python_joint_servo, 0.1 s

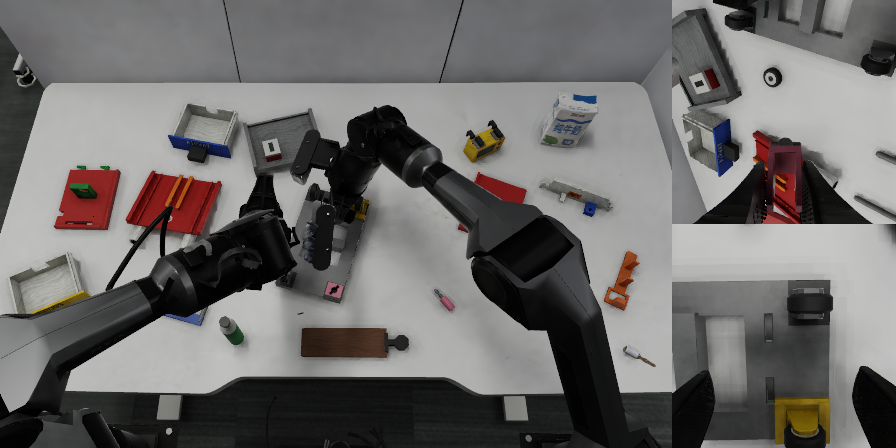R joints 36 134 -114 8 62 -44, 405 23 59, 7 25 -97, 97 -26 0, 75. L joints -50 88 -62 36 59 31, 293 127 178, 49 15 -86, -87 10 -48, 16. Camera -14 16 840, 43 1 -90, 2 -100 0
right.servo_j([0.633, 2.344, -1.996, 0.144, 1.081, -0.762])
right.gripper.move(0.075)
left.servo_j([-0.880, 1.542, -1.090, 0.621, 1.025, 0.536])
left.gripper.move(0.016)

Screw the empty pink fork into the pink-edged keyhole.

left.servo_j([-0.941, 1.629, -1.161, 0.603, 1.089, 0.705])
left.gripper.move(0.000)
